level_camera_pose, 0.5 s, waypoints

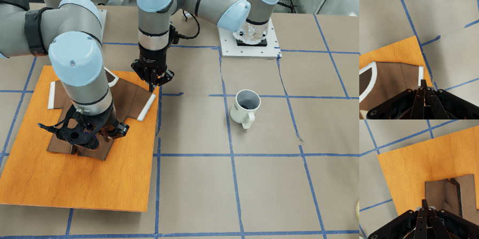R -146 625 295, -1 100 0, -96 -1 29, 0. L -42 656 480, -4 99 -12, 93 0 -36, 0. Camera 799, 6 87 49, 100 -7 0
R464656324499600500404499529000 L489664370496599488593500464000

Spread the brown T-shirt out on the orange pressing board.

R463660324500600500404500529040 L490666370496599489593500463040
